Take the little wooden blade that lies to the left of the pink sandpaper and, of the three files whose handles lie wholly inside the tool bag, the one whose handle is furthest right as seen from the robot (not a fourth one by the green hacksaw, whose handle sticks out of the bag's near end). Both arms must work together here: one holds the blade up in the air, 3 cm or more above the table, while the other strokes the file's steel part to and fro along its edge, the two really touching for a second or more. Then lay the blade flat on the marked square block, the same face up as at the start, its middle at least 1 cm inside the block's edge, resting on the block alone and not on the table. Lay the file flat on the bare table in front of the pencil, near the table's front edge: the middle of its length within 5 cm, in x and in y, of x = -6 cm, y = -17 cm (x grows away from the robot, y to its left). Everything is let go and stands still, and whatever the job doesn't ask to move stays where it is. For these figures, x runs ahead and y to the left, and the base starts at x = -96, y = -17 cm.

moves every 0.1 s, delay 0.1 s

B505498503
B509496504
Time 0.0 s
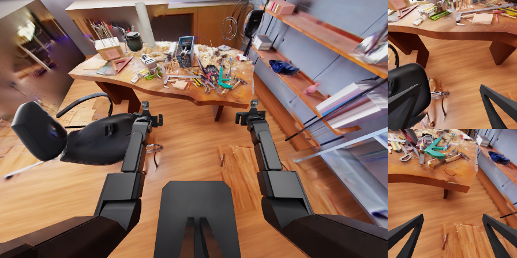C560 R581624352511551585599484497099e585602234 L440627348488554583599514504099e438603231

B514494505
B518492505
B519492505
B520491505
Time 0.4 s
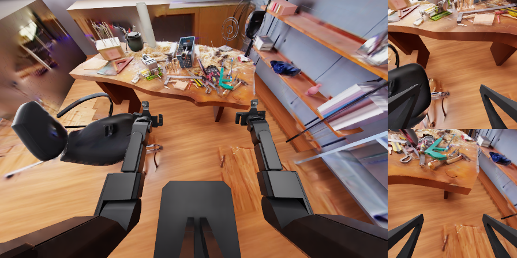C560 R578627355510551585599484498099e584605237 L438629350488554583599514505099e436606233

B520491505
B519491505
B519491505
B519492505
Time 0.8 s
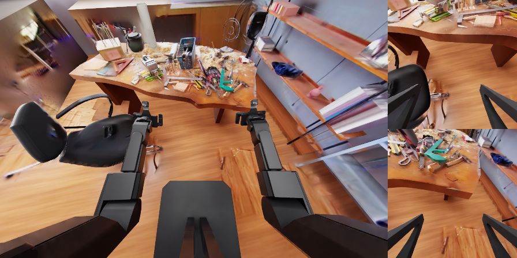C560 R578627355511551585599484496099e582605237 L438630352489554583599514504099e434606234

B519492505
B520492505
B520491505
B520491506
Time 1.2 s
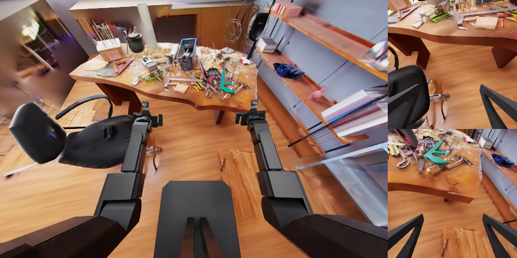C560 R577629352511551585599484496099e581607234 L436632349489554583599514504099e433608232

B520491506
B519491506
B519491505
B519491505
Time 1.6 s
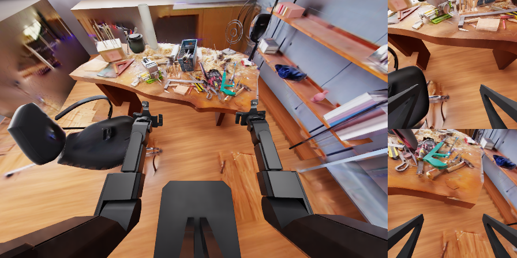C559 R577624355512551585599484496099e580602237 L436626353489554583599514503099e432603236

B519492505
B520492505
B520492505
B520491505
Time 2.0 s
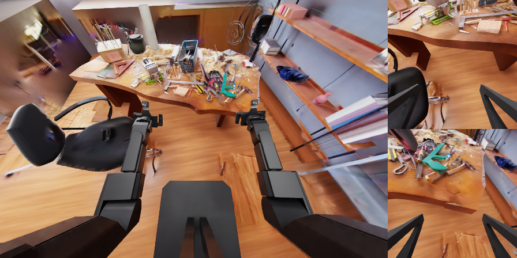C560 R579629352512551585599484496099e582607234 L438632350489554583599514504099e434608232

B520491505
B519491505
B519491506
B519491506
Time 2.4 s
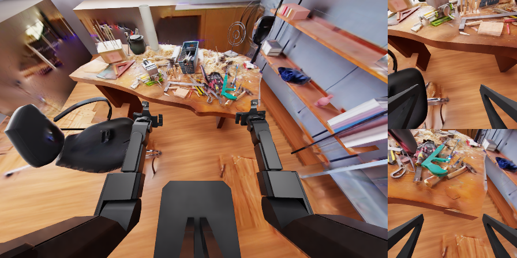C560 R579626351512551585599484496099e582604233 L438629349489554583599514504099e435605232

B519491506
B519491505
B520492505
B520492505
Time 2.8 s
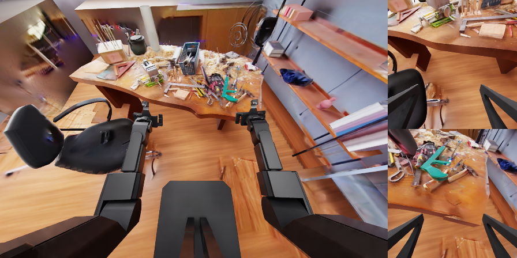C561 R581632351511551585599484497099e585610233 L440634347489554583599514504099e437611230

B520492505
B519491505
B519491505
B519491505
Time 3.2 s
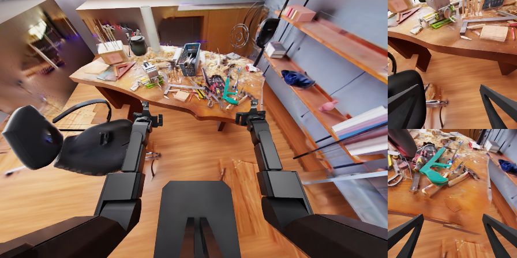C560 R576629351513551585599484494099e577607233 L436631351491554583599514502099e430607234

B519491506
B520491506
B520491506
B520491505
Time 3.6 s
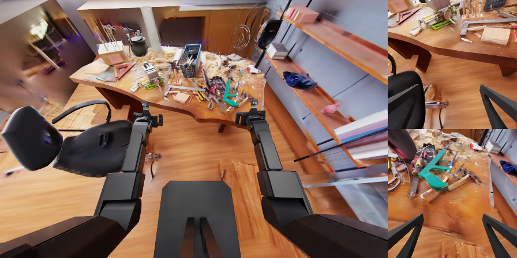C560 R579628353512551585599484496099e582606235 L438631350489554583599514503099e434607233

B519491505
B519491505
B519491505
B519492505
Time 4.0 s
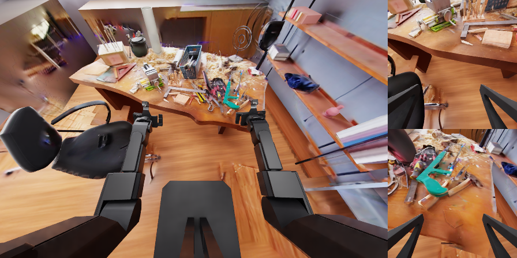C560 R579631351511551585599484496099e583609233 L439633348489554583599514504099e435609231

B519492505
B520492505
B520491506
B520491506
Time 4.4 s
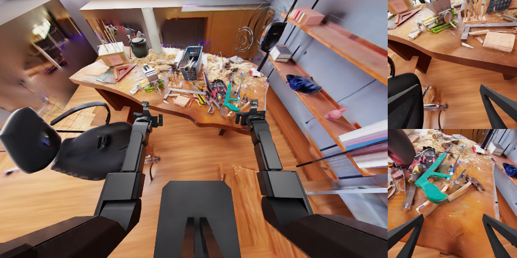C560 R582627353512551585599484496099e585606235 L441630351489554583599514503099e437606234

B519491505
B519491505
B519491505
B519491505
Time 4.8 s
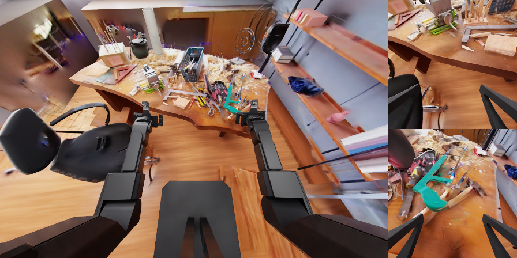C560 R576632350511551585599484496099e579611232 L435635347489554583599514504099e432611230

B519491506
B520491506
B520491505
B520491505
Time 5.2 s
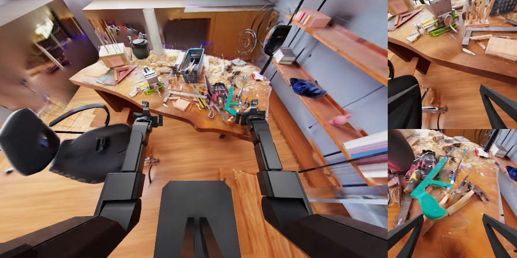C560 R579628352511551585599484496099e583606233 L438631349489554583599514504099e435607231

B519491505
B519491505
B519492506
B519492505
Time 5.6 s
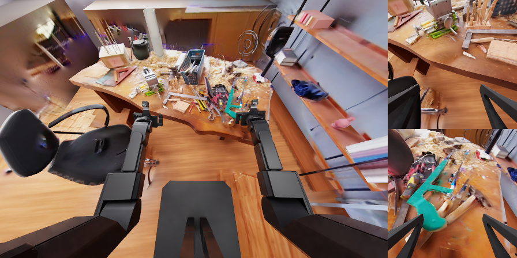C560 R578625353511551585599484497099e582603235 L438627349489554583599514504099e435604232

B519492505
B519491505
B519491505
B519491505
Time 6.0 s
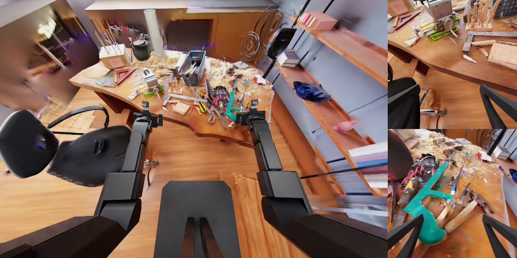C560 R579627351512551585599484495099e581605233 L439630350490554583599514503099e434606232

B520491506
B520491506
B520491505
B520491505
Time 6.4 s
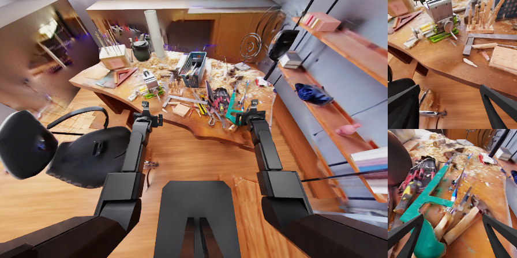C560 R577628352511551585599484496099e581606233 L437630349489554583599514504099e433607231

B519491505
B519491505
B519491505
B519491506
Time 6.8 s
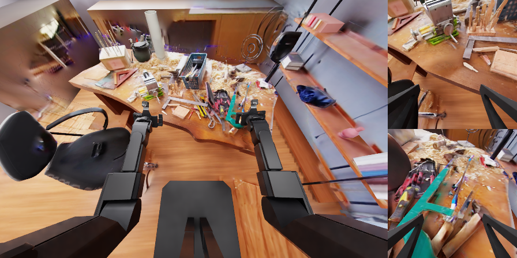C560 R576627353511551585599484497099e581606235 L436630349488554583599514504099e433606232

B519491506
B519491505
B519491505
B519491505
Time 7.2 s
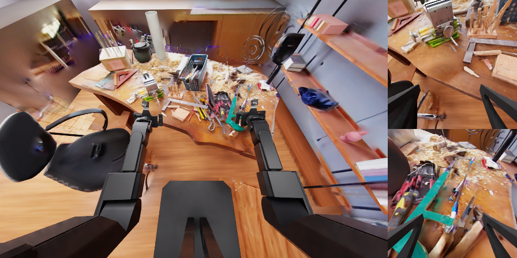C560 R579628357511551585599484496099e582606239 L438630355489554583599514504099e435607237

B519491505
B519491505
B519491506
B519491506
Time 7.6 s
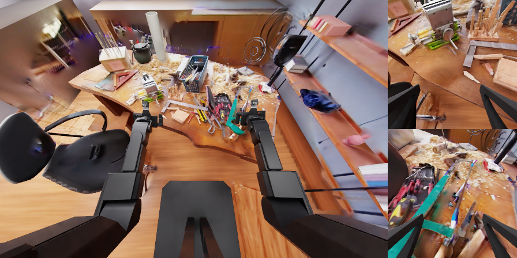C560 R578630355512551585599484496099e581609237 L438633352489554583599514503099e434609235

B520491505
B520491505
B520491505
B519491505
